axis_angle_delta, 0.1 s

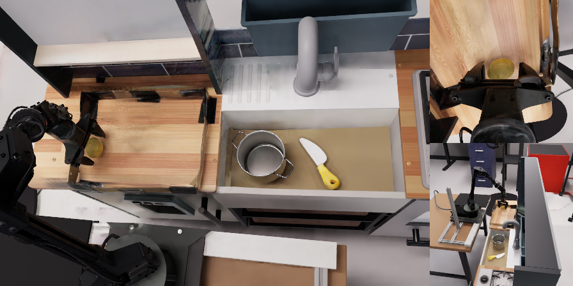R 221 158 23, 0 0 -100, -98 19 0, 50. Camera 10 -251 700, 31 23 -92, 11 -97 -20

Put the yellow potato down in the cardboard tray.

position: -0.1 0.0 0.2; rotation: 0.46 0.56 0.68 0.6; gripper: 5.2
